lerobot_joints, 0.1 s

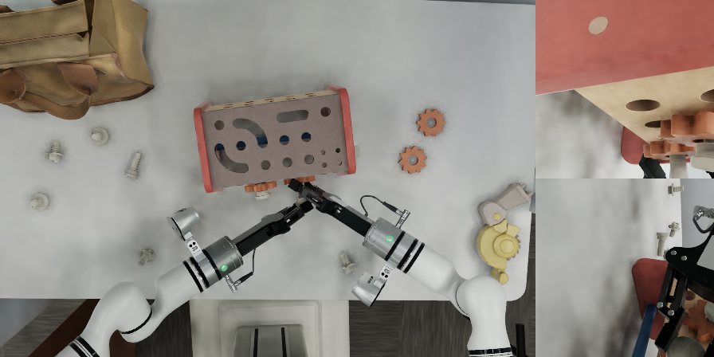R joints 9 111 -104 -59 -68 -49 -24, 375 -56 86, 48 80 -37, 12 36 93, 48. L joints -23 -106 150 65 -13 19 -110, 339 -53 93, 44 -82 -36, 16 -33 93, 25. Camera 489 4 858, -13 0 -99, 0 -100 0
{"right_j1.pos": 9.3, "right_j2.pos": 110.6, "right_j3.pos": -104.4, "right_j4.pos": -58.6, "right_j5.pos": -68.2, "right_j6.pos": -49.0, "right_j7.pos": -23.7, "right_grip.pos": 78, "left_j1.pos": -23.4, "left_j2.pos": -106.4, "left_j3.pos": 150.1, "left_j4.pos": 64.9, "left_j5.pos": -13.4, "left_j6.pos": 19.2, "left_j7.pos": -110.3, "left_grip.pos": 40}

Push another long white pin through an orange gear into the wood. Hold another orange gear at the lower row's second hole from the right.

{"right_j1.pos": 9.3, "right_j2.pos": 110.6, "right_j3.pos": -104.4, "right_j4.pos": -58.6, "right_j5.pos": -68.2, "right_j6.pos": -49.0, "right_j7.pos": -23.7, "right_grip.pos": 61, "left_j1.pos": -23.7, "left_j2.pos": -106.7, "left_j3.pos": 150.1, "left_j4.pos": 64.3, "left_j5.pos": -13.5, "left_j6.pos": 19.4, "left_j7.pos": -110.4, "left_grip.pos": 21}
